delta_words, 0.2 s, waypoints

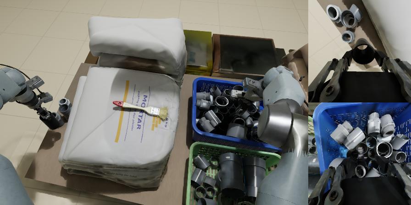R 396 839 488, -29 95 8, 19 -2 98, 70. L -543 837 445, -1 100 0, 78 1 -62, 57. Camera 1036, 0 84 54, 100 0 0

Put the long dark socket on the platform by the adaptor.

R left 7 down 20 away 2 tipnear 1 close 7 L left 1 down 27 near 2 tipaway 0 close 41
